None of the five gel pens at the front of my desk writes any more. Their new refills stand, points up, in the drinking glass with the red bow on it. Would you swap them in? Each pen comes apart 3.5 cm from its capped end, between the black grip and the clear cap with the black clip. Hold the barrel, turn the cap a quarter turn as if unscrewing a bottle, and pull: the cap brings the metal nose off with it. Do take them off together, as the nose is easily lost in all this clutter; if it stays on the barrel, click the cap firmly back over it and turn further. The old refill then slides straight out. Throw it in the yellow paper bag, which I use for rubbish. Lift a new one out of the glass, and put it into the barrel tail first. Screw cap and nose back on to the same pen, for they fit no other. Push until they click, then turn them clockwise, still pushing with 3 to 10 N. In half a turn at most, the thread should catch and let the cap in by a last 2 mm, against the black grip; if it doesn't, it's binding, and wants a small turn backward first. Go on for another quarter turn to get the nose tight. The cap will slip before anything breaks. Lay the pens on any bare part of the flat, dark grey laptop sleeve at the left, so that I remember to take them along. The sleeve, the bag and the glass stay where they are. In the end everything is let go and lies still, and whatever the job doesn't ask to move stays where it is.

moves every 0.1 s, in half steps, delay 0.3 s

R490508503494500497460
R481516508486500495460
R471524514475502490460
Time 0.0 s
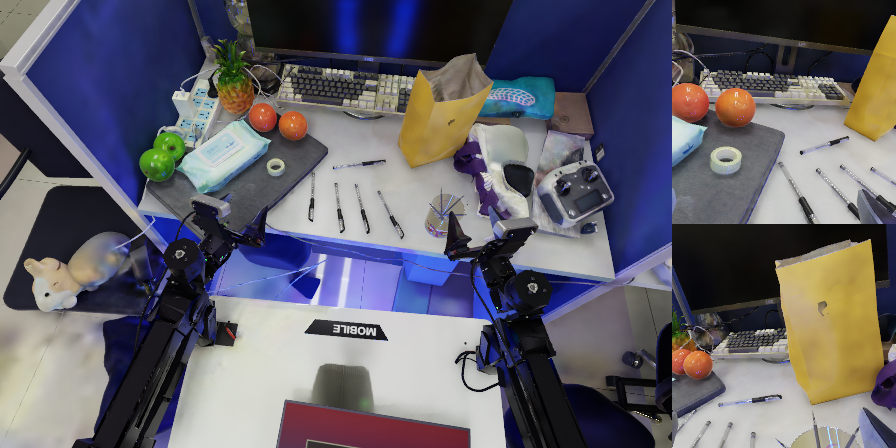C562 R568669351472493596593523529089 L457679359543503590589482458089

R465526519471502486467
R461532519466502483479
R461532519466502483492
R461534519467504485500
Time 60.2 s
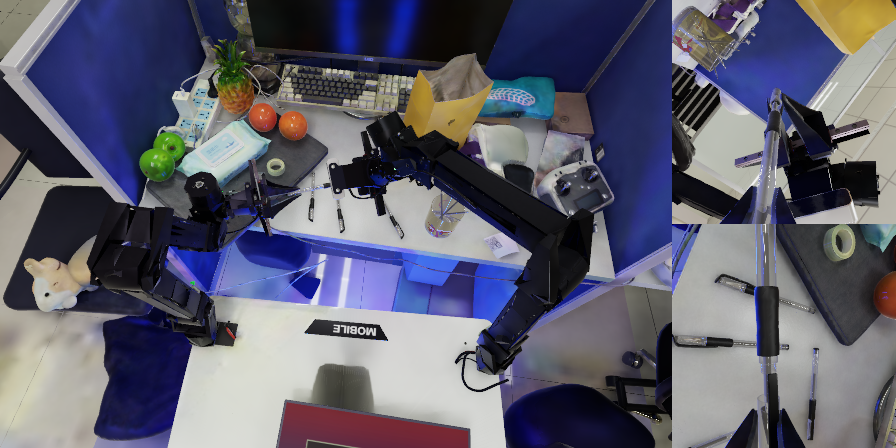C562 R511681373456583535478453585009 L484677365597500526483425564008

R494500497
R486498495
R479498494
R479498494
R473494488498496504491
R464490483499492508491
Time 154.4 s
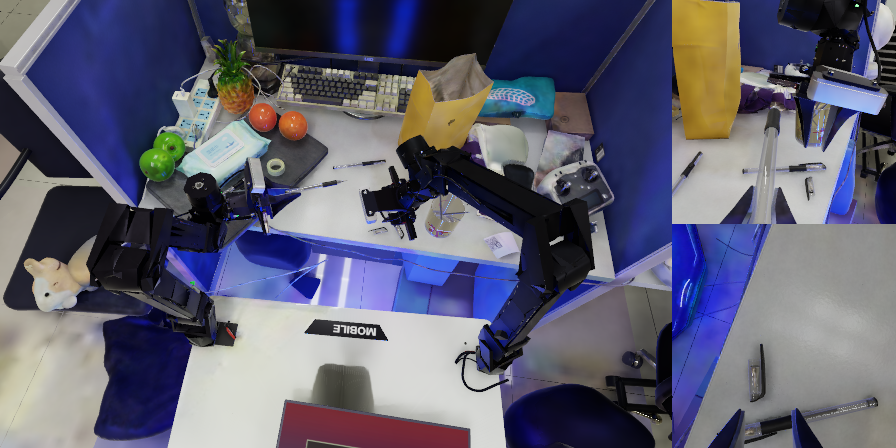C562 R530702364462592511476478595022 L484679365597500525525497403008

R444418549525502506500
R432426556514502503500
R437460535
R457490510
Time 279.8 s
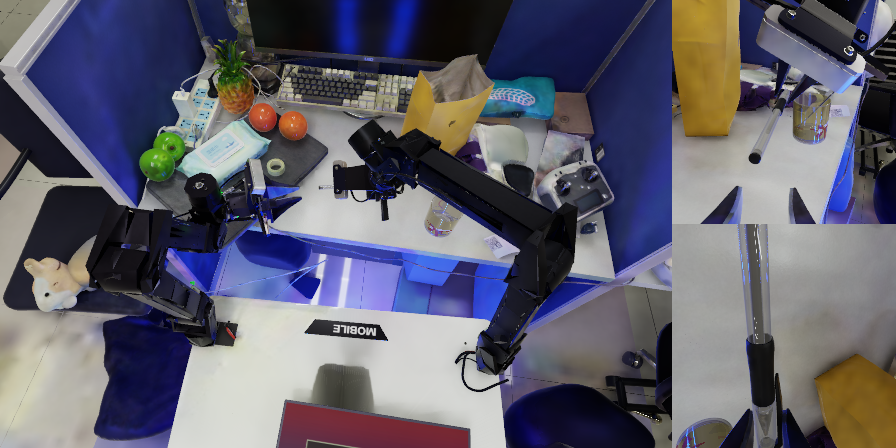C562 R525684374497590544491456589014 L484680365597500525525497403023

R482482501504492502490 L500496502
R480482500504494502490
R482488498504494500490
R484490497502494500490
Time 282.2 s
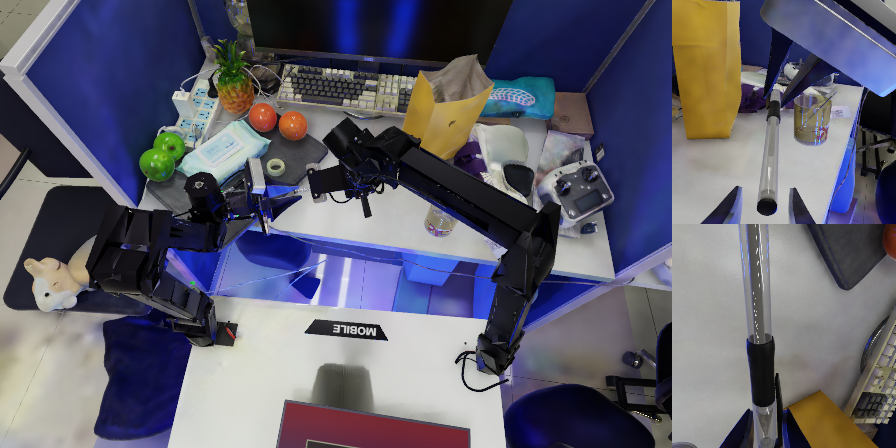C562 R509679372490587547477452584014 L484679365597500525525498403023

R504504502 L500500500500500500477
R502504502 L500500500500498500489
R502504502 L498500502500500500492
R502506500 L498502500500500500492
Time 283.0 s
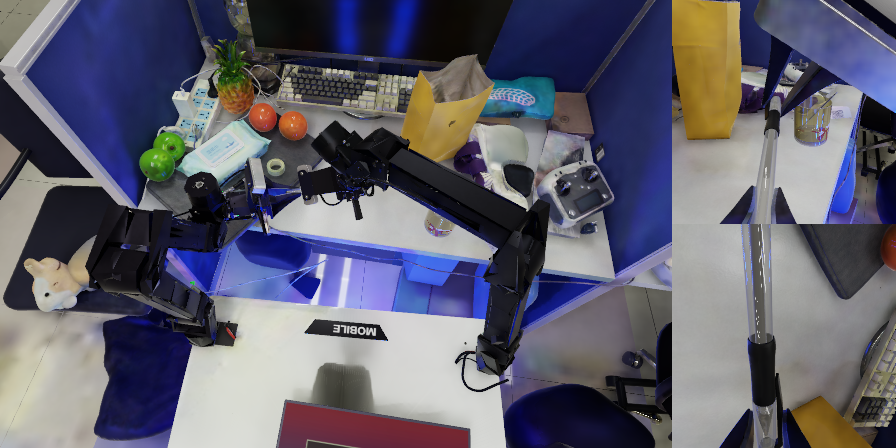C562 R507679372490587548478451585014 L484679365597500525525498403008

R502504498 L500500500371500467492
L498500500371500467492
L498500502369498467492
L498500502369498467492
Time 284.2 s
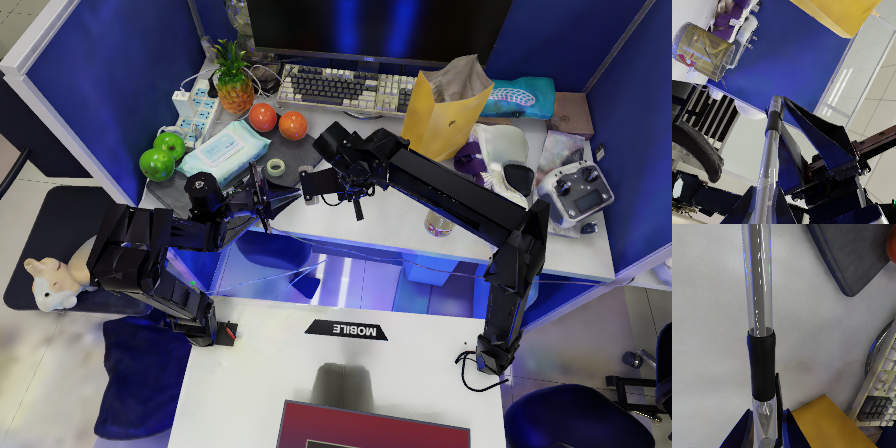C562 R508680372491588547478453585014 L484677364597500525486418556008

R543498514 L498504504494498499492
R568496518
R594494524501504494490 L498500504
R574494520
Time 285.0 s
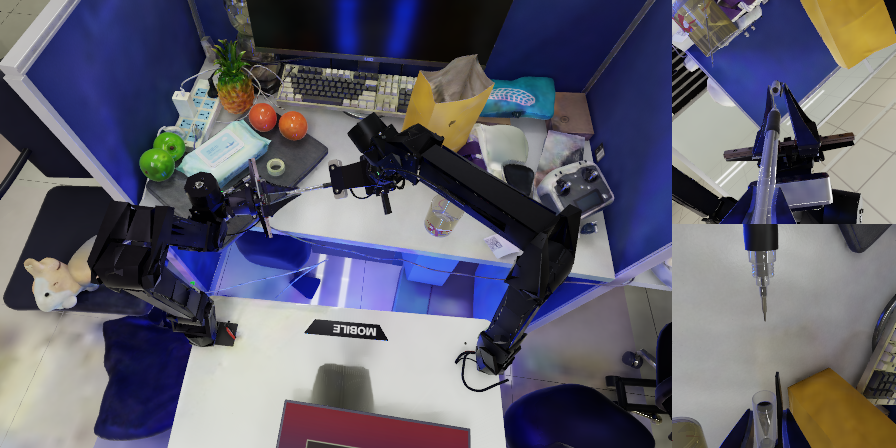C562 R523681375493588546479453586014 L484677365597500526479439576008

R533548485490500501490 L500500498566500519492
R531552483486498501490 L500500498580500521492
R519556486478498498490 L500502500596500526492
R509560493470498497490 L500502500615500531492
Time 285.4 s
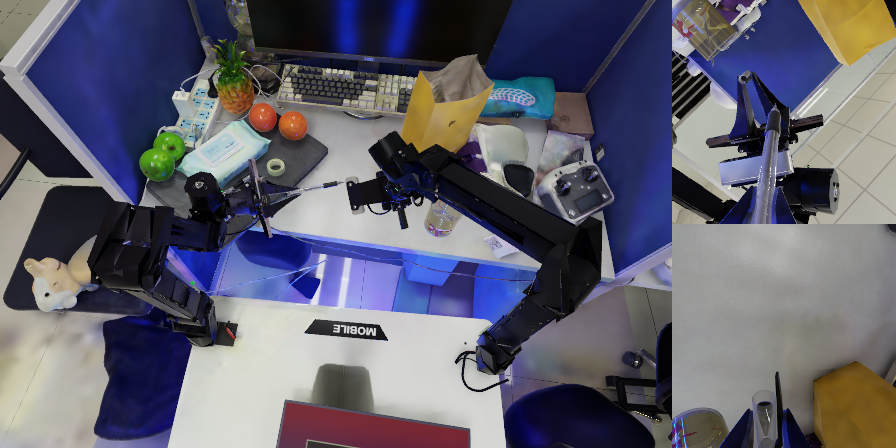C562 R532689370493590543478456587014 L484677365597500526481430569008

R501570494461500493490 L500500500627500534492
R501568492459500493490 L500500500629500533492
R499564490461498493490 L500500498629500533492
R499558490463498495490 L500500498619500532492
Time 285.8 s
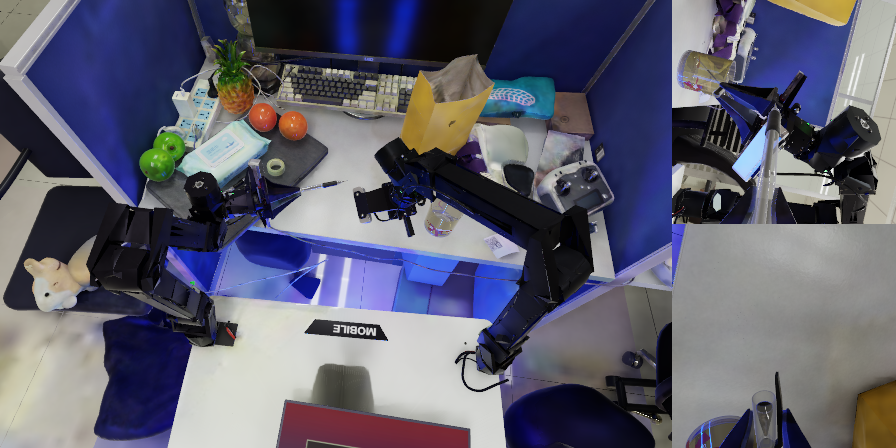C562 R537703368497597526476474594014 L484678364597500526498400507008

R499540490474500496490 L502500498588502523492
R497532492482500498490 L502500500572502518492
R498528494490500501490 L500500500564500517492
R498528494492500501490 L500498500559500515492
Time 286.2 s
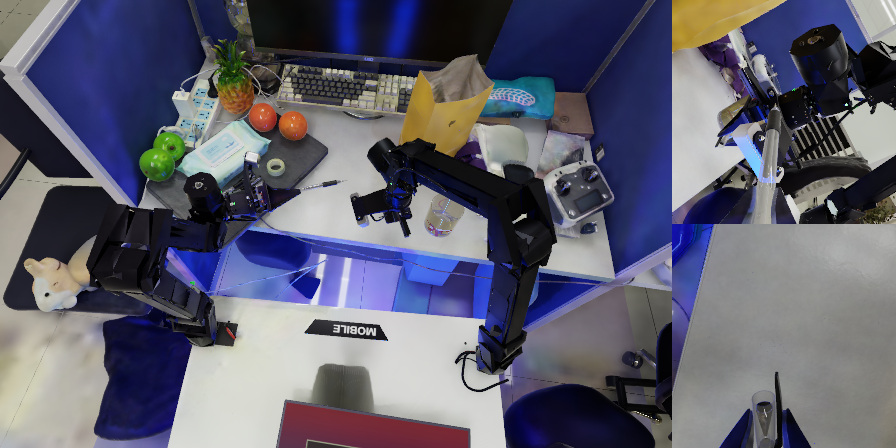C562 R537714367502600505475496597014 L484678364597499526515420442008

R498524496494500500490 L500498498549502514492
R498520496494500500490 L500500498541502511492
R498514496 L502500498531502507492
R498512496 L502498498543500510492
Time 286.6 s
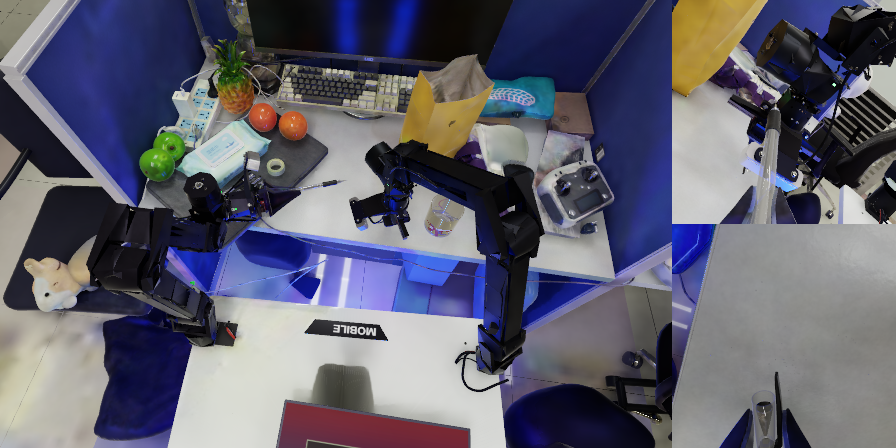C562 R537718367504600501475500597014 L484679365597499526521443420008

R498514496 L502498498559500515492
R498518496 L500500498572502520492
R498516496 L500500498562502517492
R498508496 L500500498537502509492
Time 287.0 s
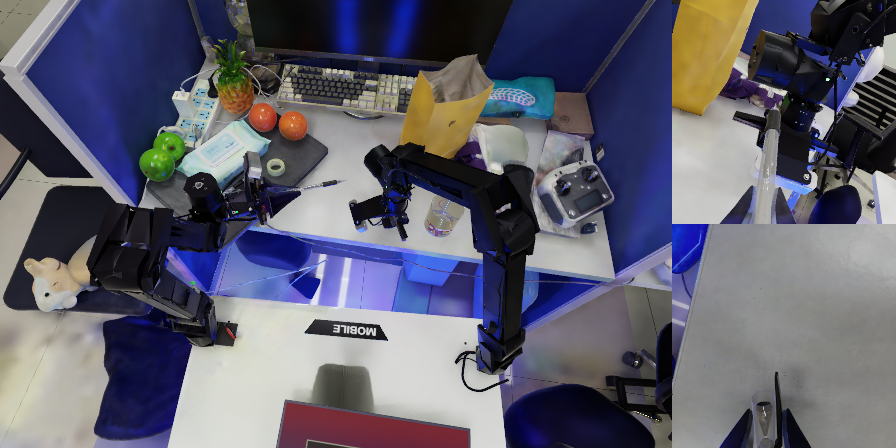C562 R537721367504600500475501597014 L484679365597499525524470408008

R498502496 L502498498516500503492
R498502496
R498502496
R498502496
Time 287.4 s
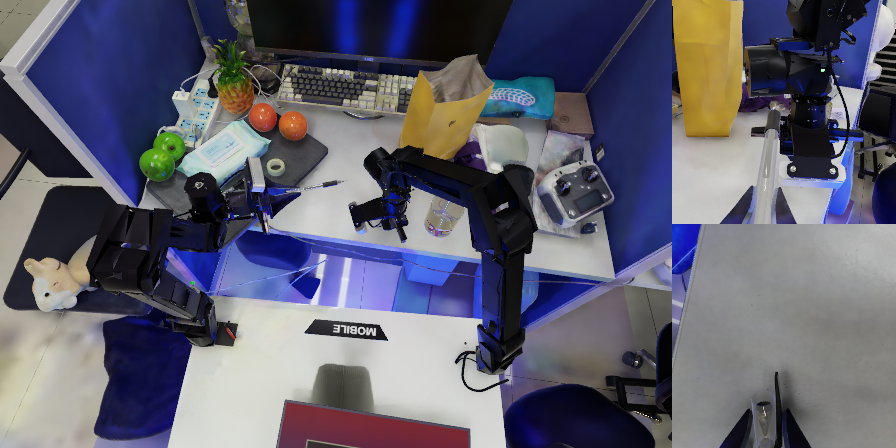C562 R537723367504600500475501597014 L483679365597500525525496403008

R498502496
R498502496
R500502498498500502514
R500502498498500500508
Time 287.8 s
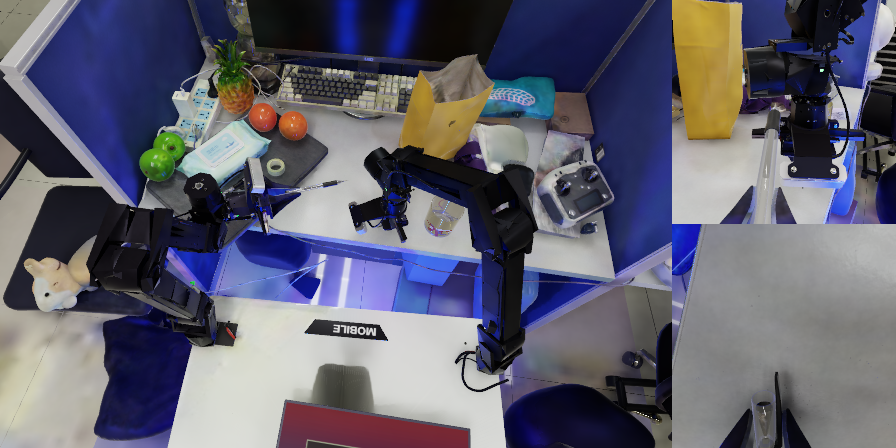C562 R537723367503600499475502597014 L484679365597499525525498403008

R500502498498500500506
hold
hold
hold
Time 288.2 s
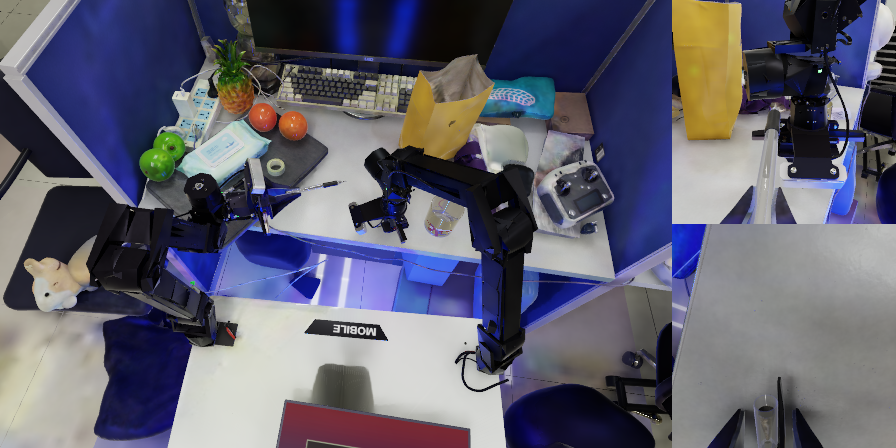C562 R537723366503600498475503597022 L484679365597499525525498403008

hold
R500476502502500502500
R500454502
R498428502513498513500
R498416502522496522500
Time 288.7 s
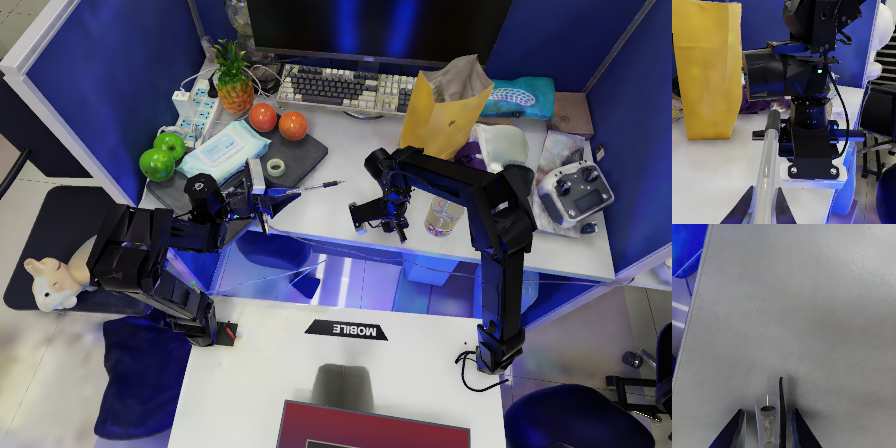C562 R537723366503600497475503597022 L484679365597499525525498403008

R496422504527494530500
R493434507527492532500
R491440507527492532500
R491438507529492532500
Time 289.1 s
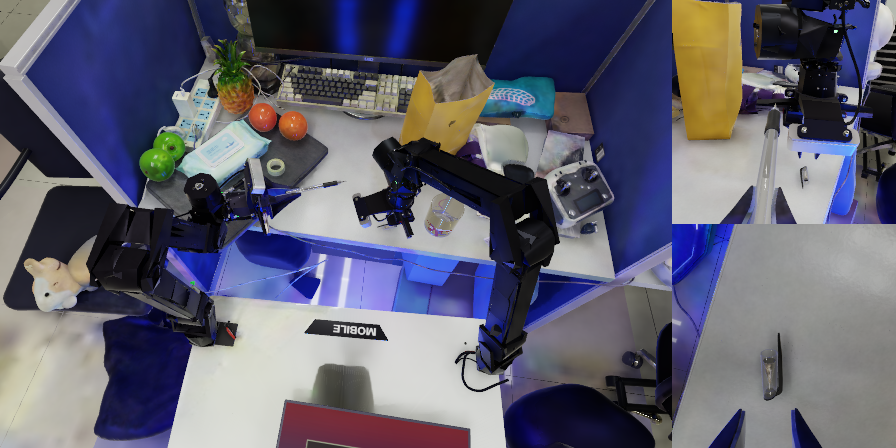C562 R537711366494600506474492596022 L484679365597499525525498403008

R483434511531494534500
R477430514531494534500
R454422522527494530500
R434416528522494526500
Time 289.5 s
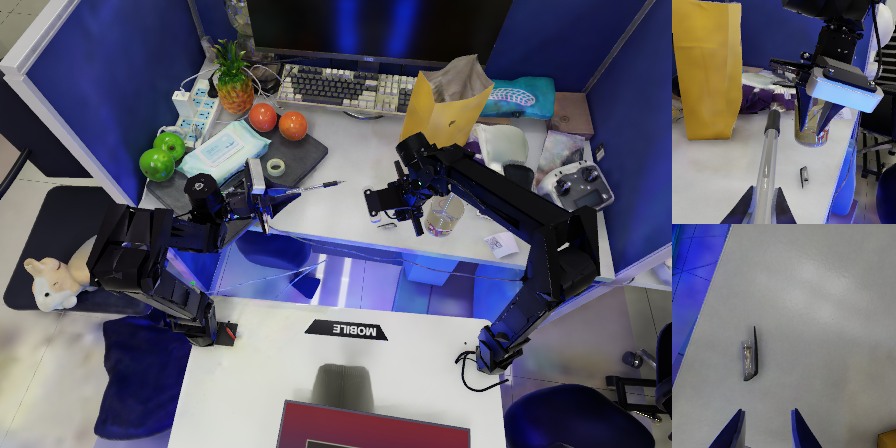C562 R536698367472593523474469592022 L484679365597499525525498403008

R424430528515496517500
R426448524507500509500
R436468521
R465484513
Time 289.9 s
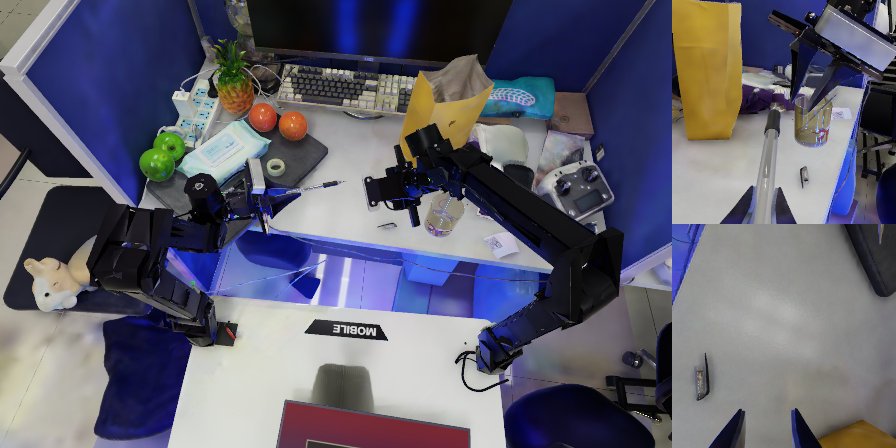C562 R528686371459585534476455586022 L484679365597499525525498403008

R470492504
R466494499
R460492497
R468492501
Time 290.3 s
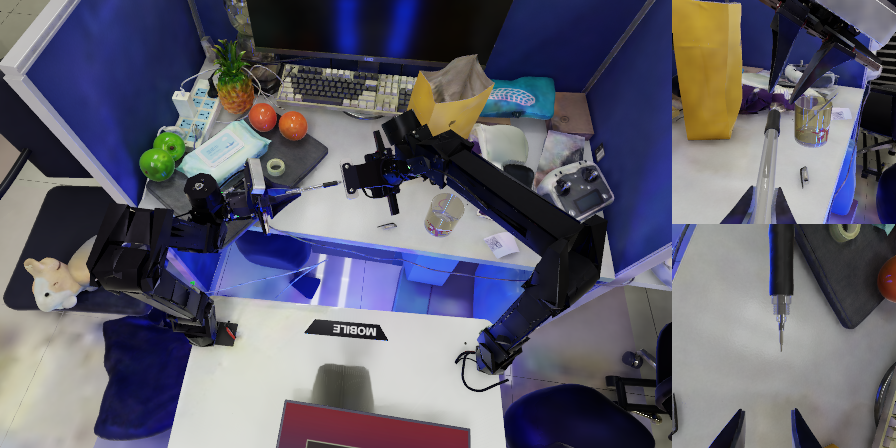C562 R518681373457584534477453585022 L484679365597499525525498403008

R480494504
R482496501
R482496501
R480496502
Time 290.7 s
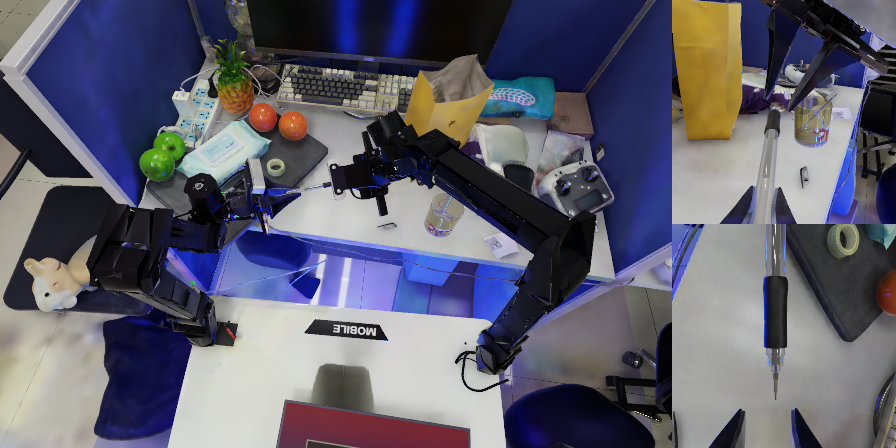C562 R512680372457584534477453585022 L484679365597499525525498403008

R482494501
R482494501
R484494501
R490496503
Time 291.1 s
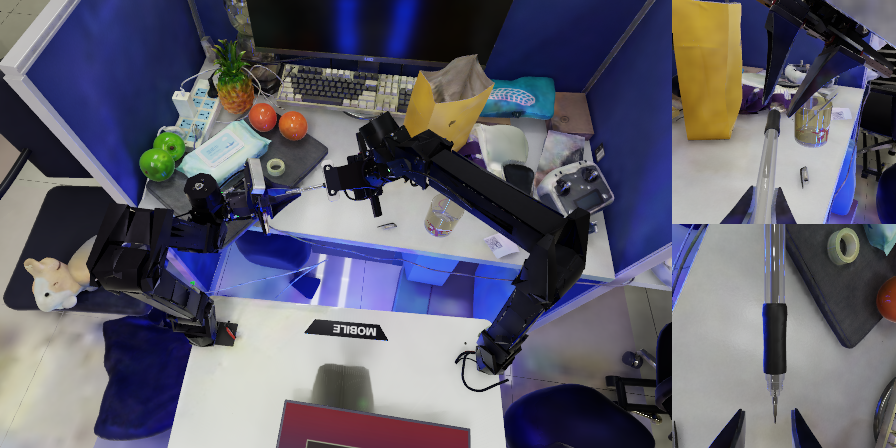C562 R509680372458584534477454585022 L484679365597499525525498403008

R496496504
R497496506
R497496506
R496496504
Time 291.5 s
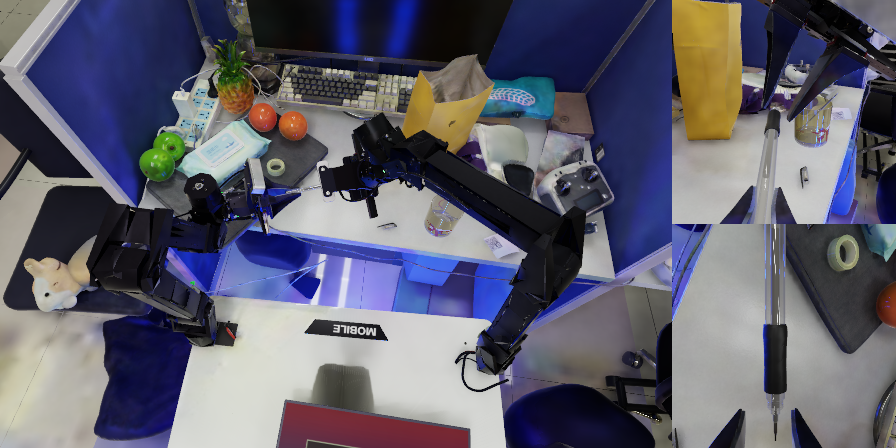C562 R507680371458584534477454585022 L484679365597499525525498403008

R498496504
R498496502
hold
hold
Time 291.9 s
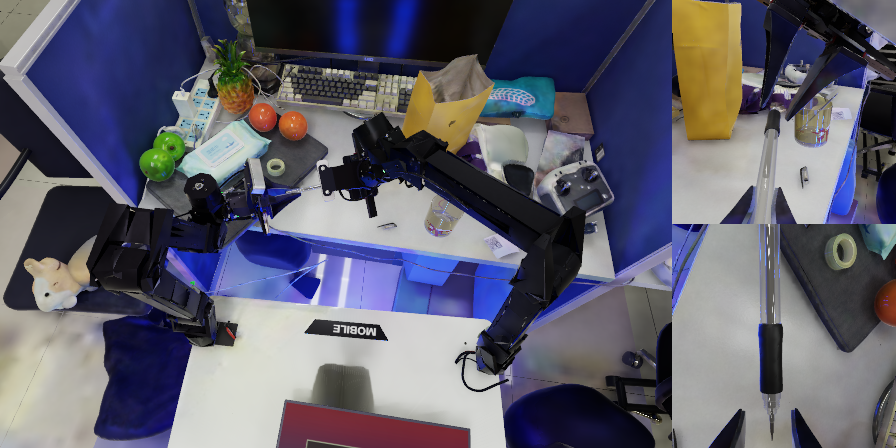C562 R507680372458584535478453585022 L484679365597499525525498403008

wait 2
R500500500500500500478
R500500500500500500478
R500500500500498500490
hold
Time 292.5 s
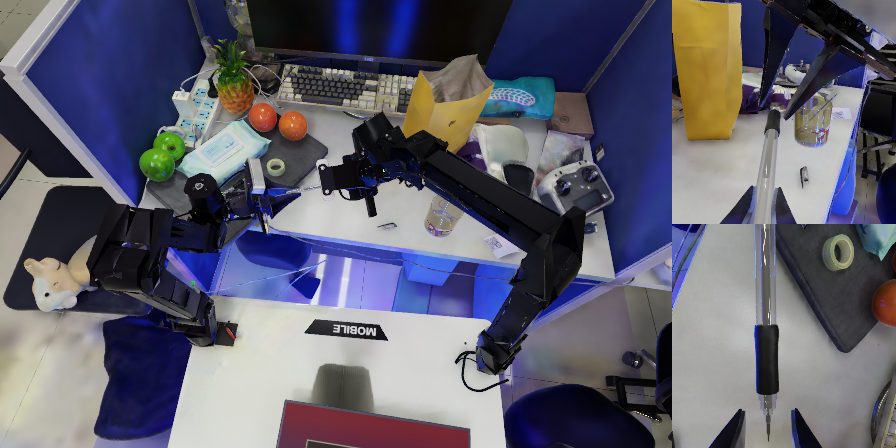C562 R507680372458583535478453585010 L484679365597499525525498403008

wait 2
R518500504
R539500509
R563500515
R574500516
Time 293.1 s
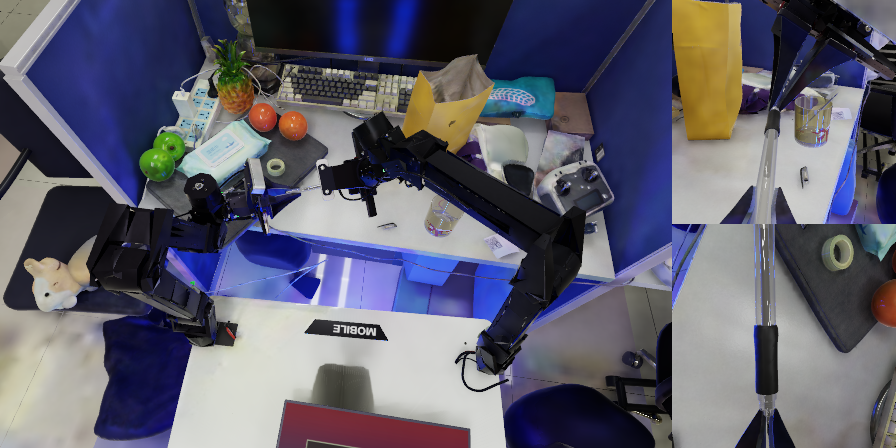C562 R507680372457583535478453585002 L484679365597499525525498403008

R569502514
R567502512
R569502512
R571502512
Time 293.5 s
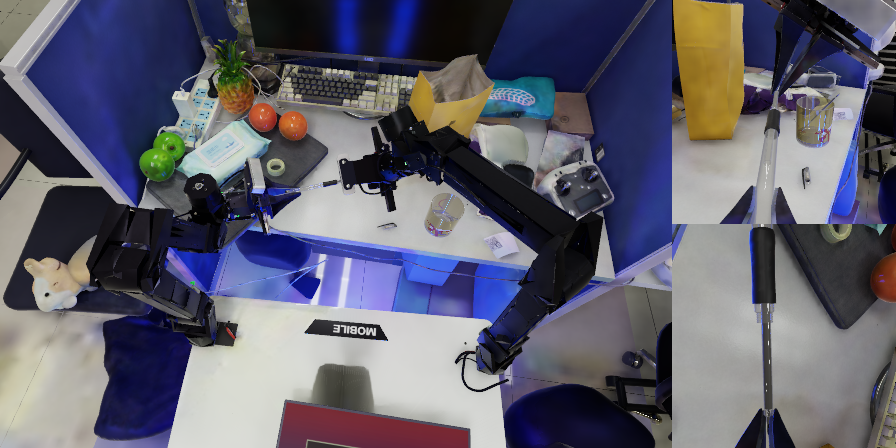C562 R518680375457583535478452585002 L484679365597499526526498403008

R571502510
R571504512
R569504510
R561476509511494489498
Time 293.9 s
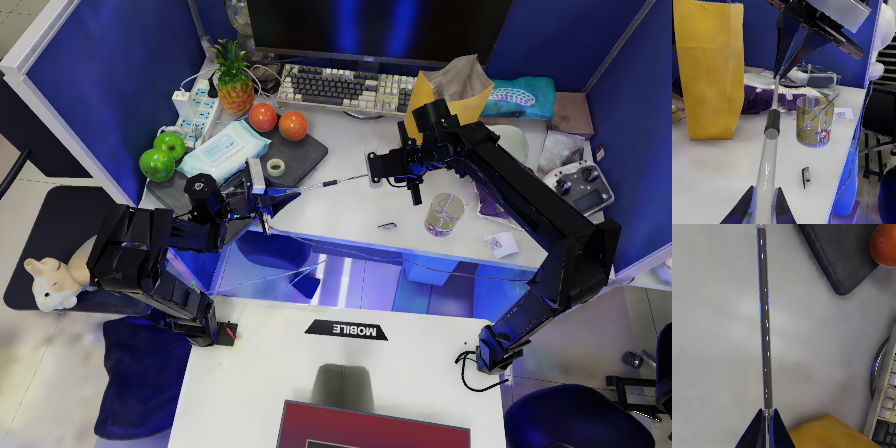C562 R533679380457583536478452585002 L484679365597499526526498403008

R553446508522490478498
R553422512532488473498
R557424513532488469498
R561430513529490467498
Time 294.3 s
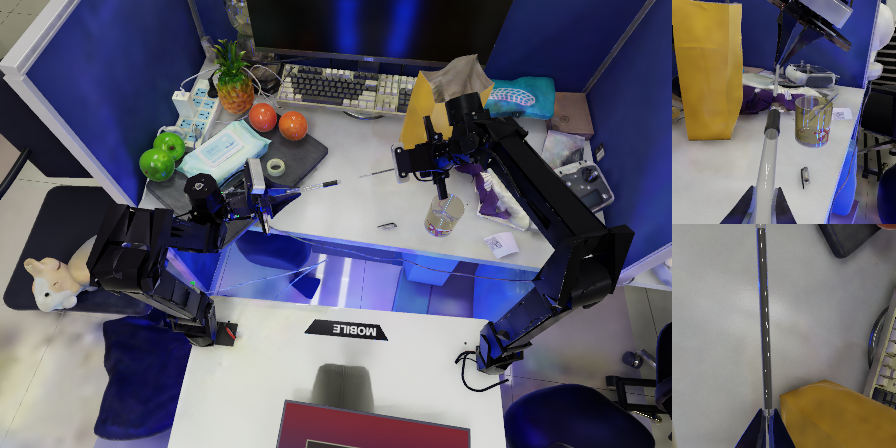C562 R545675383461583540474448581002 L484679365597499525525498403008

R559430511529490467498
R561428513532490469498
R559428513532490469498
R557428515532490469498
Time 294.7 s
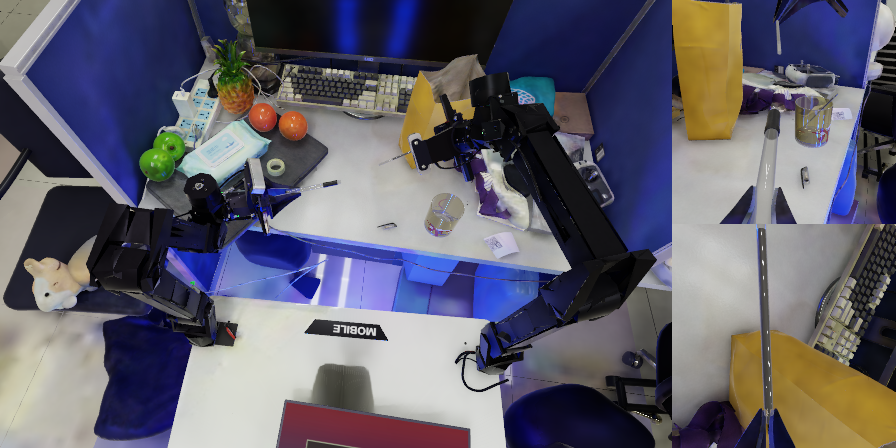C562 R554662386470579554461439569002 L484679365597499525525498403008

R557426515531490467498
R554428524531490467498
R551430530534488469498
R542436545534488469498
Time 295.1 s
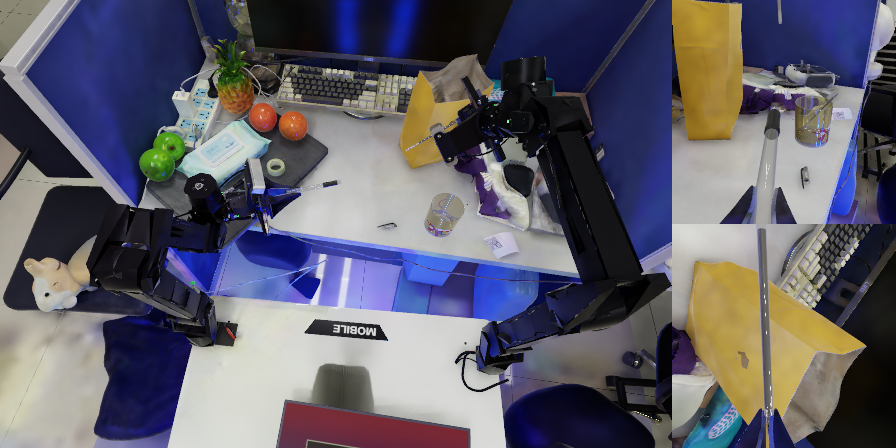C562 R565648390479571568446434552002 L484679365597499525525498403008

R537440553534488469498
R525450564534490471498
R520460571532492471498
R513472557522494478498
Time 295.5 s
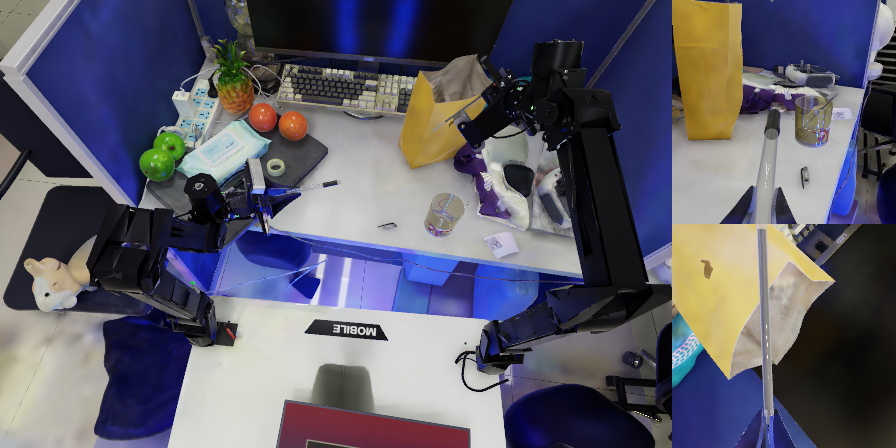C562 R574634397486558580431436534002 L484679365597499525525498403008

R509478557521496482498
R503482558519496484498
R501484560519496484498
R502488548515498487498
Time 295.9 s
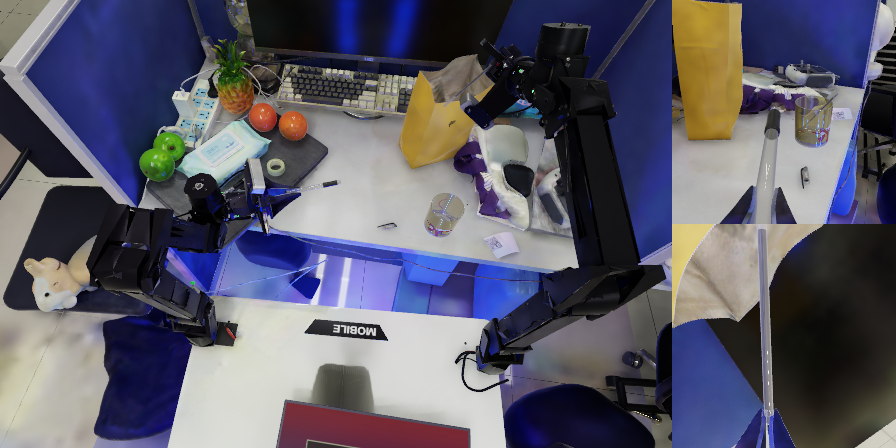C562 R576628409489545588420443519002 L484679365597499525525498403008

R503488534513500489498
R502490528509500491498
R500490526507500493498
R500494522508500495498
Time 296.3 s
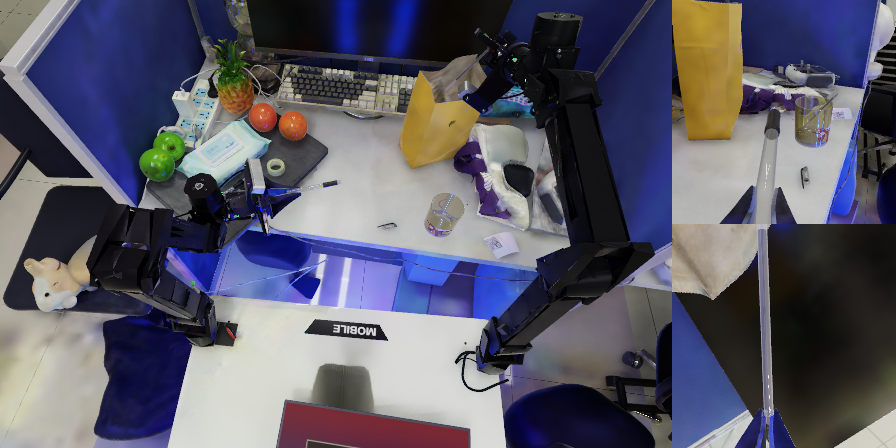C562 R577627419490538592416448512002 L484679365597499525525498403008

R500496520508500495498
R499496518508500495498
R500498520505500494498
R499496518505500494498
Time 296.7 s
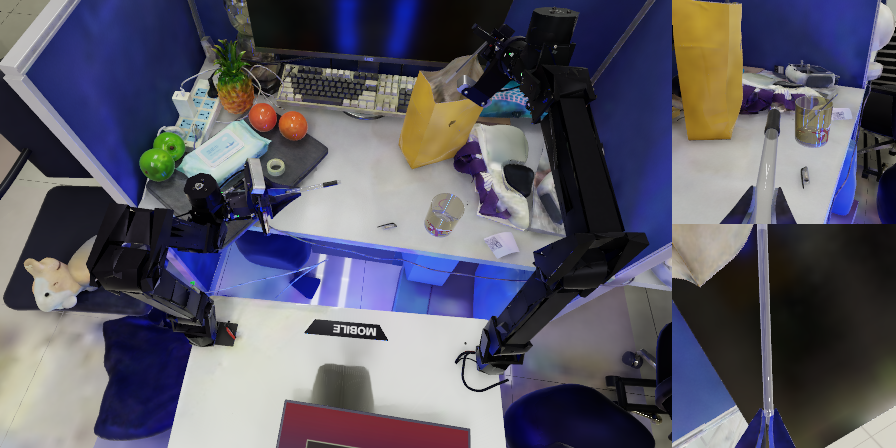C562 R576626422490535593414450510002 L484679365597499525525498403008

R501496514
R503496508
R502496504
R502496504
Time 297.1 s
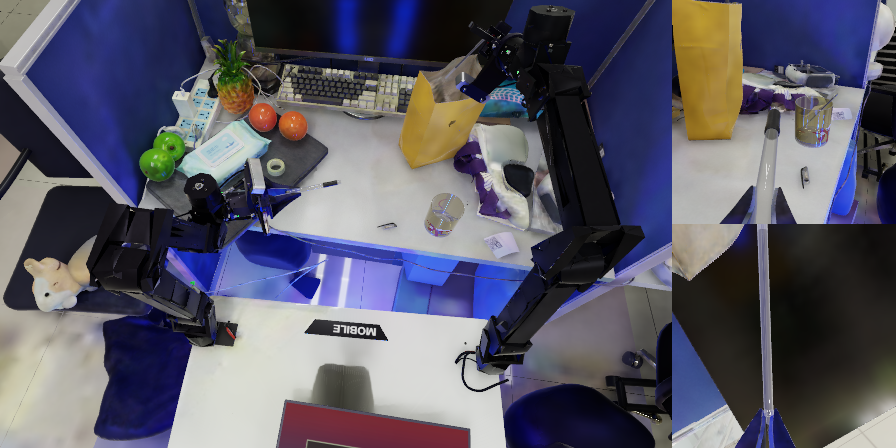C562 R576626425490533594413452507002 L484679365597499525525498403008

R502496504
R502496502
hold
hold
hold
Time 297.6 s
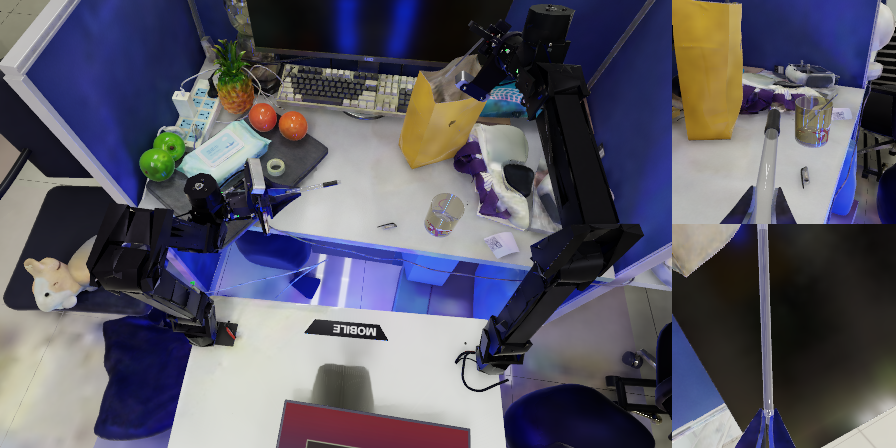C562 R576625426490533594412452507002 L484679365597499525525498403008

hold
R500500500500500500514
R500500500500500500514
R500500500500500500511
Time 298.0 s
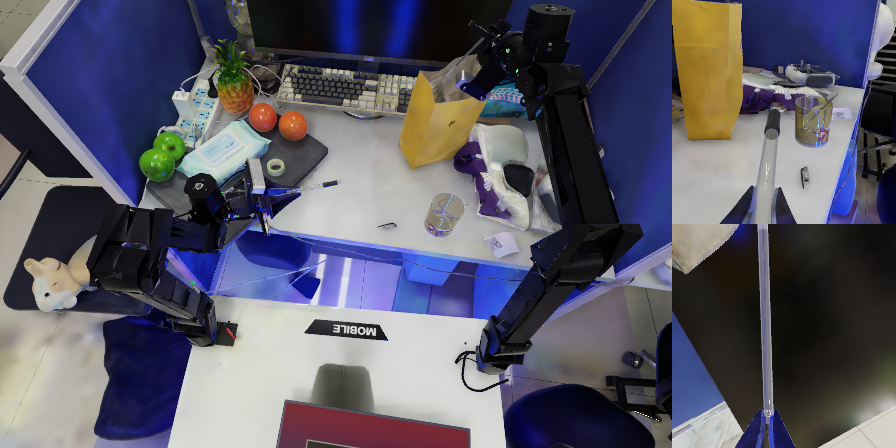C562 R576625426490532594412452507002 L484679365597499525525498403008

hold
hold
hold
hold
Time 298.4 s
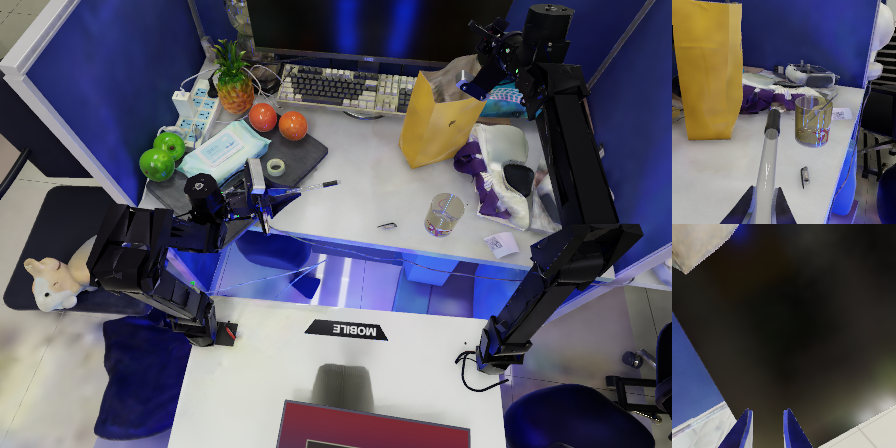C562 R576625426490532594412452507015 L484679365597499525525498403008

R500500500494514545500
R500500500489528589500
R500502500486538618500
R500506500484540626500
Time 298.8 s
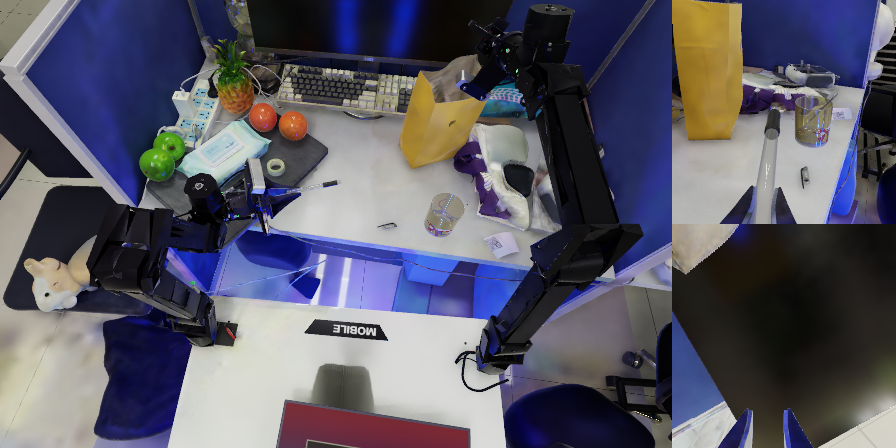C562 R576625426490532594414450508015 L484679365597499525525498403008

R500506500483542628500
R498504500483542630500
R498506498483542630500
R500506498483542630500
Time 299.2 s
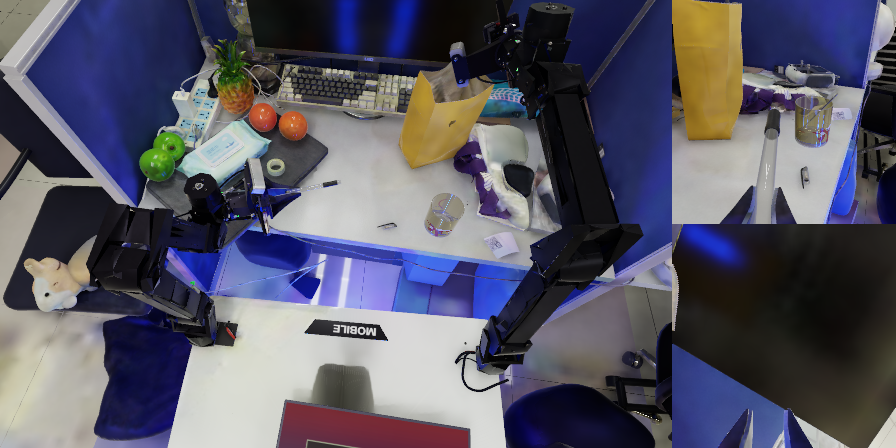C562 R576625426491533594476408530015 L484679365597499525525498403008

R500506500483540628500
R500504500485540628500
R498506500485540630500
R498506500483540630500
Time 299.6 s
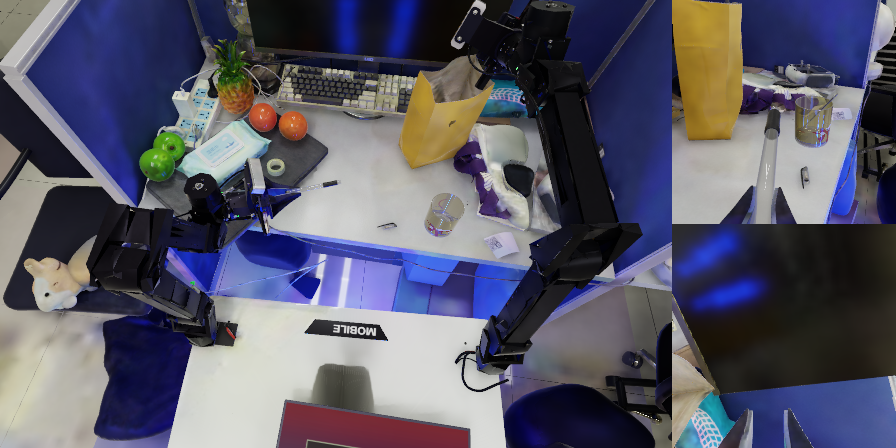C562 R575625426490534594546418534015 L484679365597499525525498403008

R501510486481530586500
R504514472480518544500
R504522448471512518500
R506524429467512513500
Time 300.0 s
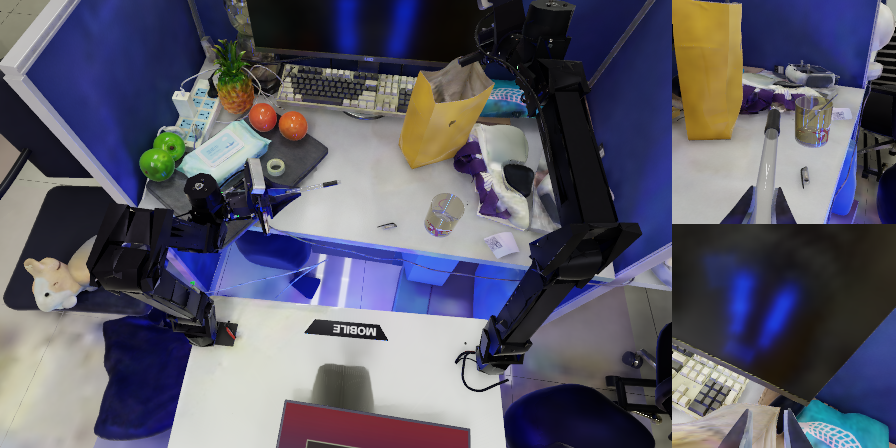C562 R574625425489535593596481519015 L484679365597499525525498403008

R507530419461514511500
R507538419459514509500
R503532446470510506500
R503534446472510506500
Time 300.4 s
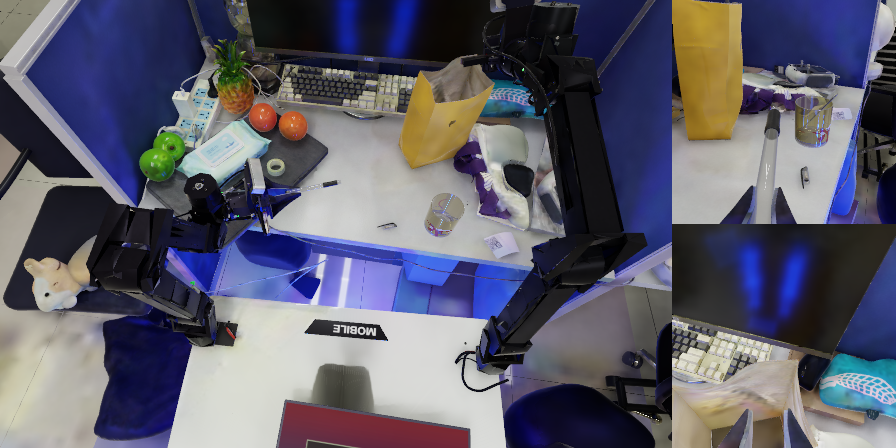C562 R575628415492551586599493513015 L484679365597499525525498403008

R503538440468510507500
R502530450474508506500
R502536448472508506500
R499546442468510505500
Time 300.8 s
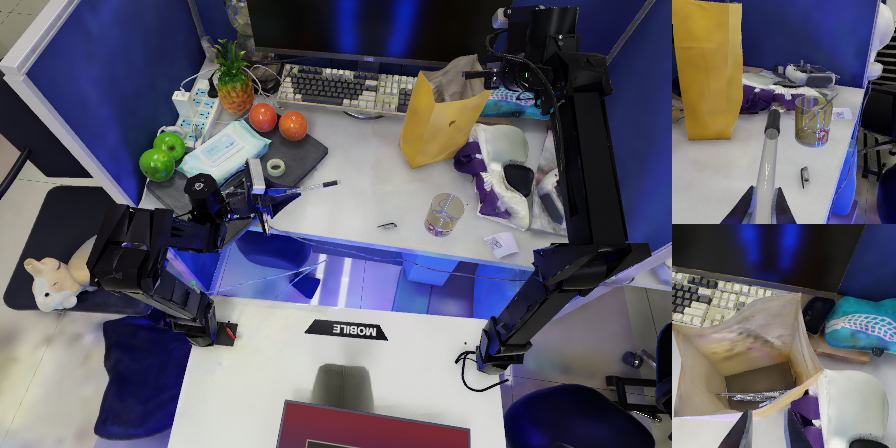C562 R576634405495566575600498508015 L484679365597499525525498403008

R500538448472510504500
R500544450472510504500
R500554446470510504500
R498552450472508504500
